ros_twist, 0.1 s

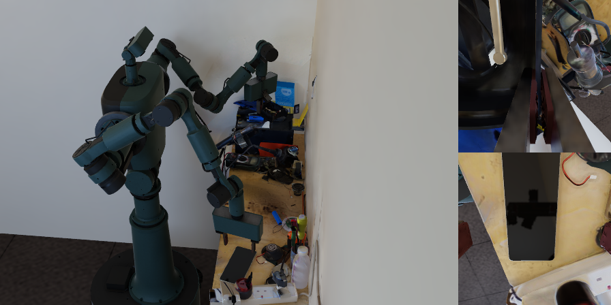R 404 -353 110, 5 13 -99, 96 -26 1, 85. L 425 321 231, -1 -1 -100, -68 -74 1, 2. Camera 499 -1559 1298, -9 82 -56, 99 11 0

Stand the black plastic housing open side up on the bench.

right_twist: {linear: {x: 0.000, y: 0.000, z: 0.000}, angular: {x: 0.00, y: 0.00, z: 0.00}}
right_gripper: {position: 0.086}
left_twist: {linear: {x: -0.005, y: -0.019, z: 0.003}, angular: {x: 0.00, y: 0.04, z: 0.36}}
left_gripper: {position: 0.000}
